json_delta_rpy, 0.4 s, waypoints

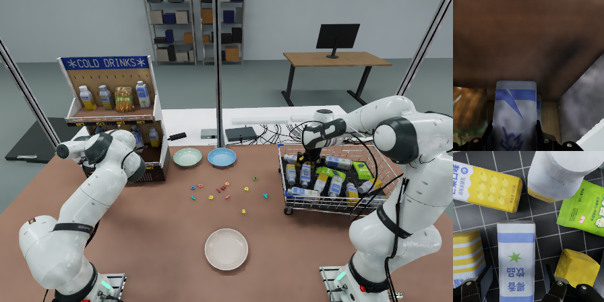R 515 -469 176, 0 0 -100, -33 -94 0, 67. L 758 729 199, 84 0 -54, -1 100 0, 49. Camera -361 8 996, 79 -3 -61, -4 -100 0

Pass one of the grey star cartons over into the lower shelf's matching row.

{"right": {"position": {"x": 7.1, "y": 1.7, "z": -31.2}, "rotation": {"roll": 0.0, "pitch": -0.5, "yaw": 0.0}}, "left": {"position": {"x": 0.9, "y": 5.9, "z": -10.8}, "rotation": {"roll": 0.0, "pitch": 0.5, "yaw": 0.4}, "grip": 0.73}}
